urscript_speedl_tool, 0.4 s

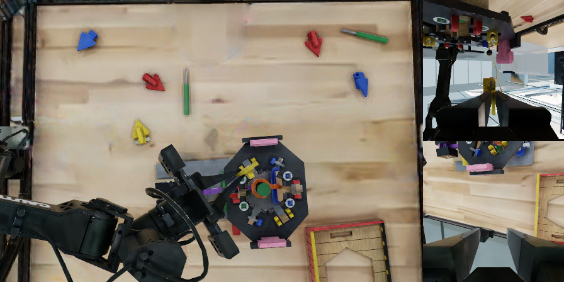R 150 596 -218, -41 91 5, 91 41 4, 33. L 18 622 -23, 81 29 52, -54 0 84, 5. Camera 870, -3 100 5, 100 3 0

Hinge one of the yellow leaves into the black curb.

speedl(in_tool([0.000, 0.000, 0.000, 0.00, 0.00, 0.00]), a=5) # right
rq_move(148) # right
speedl(in_tool([0.044, -0.003, 0.030, -0.04, -0.05, -0.02]), a=5) # left
rq_move(255) # left
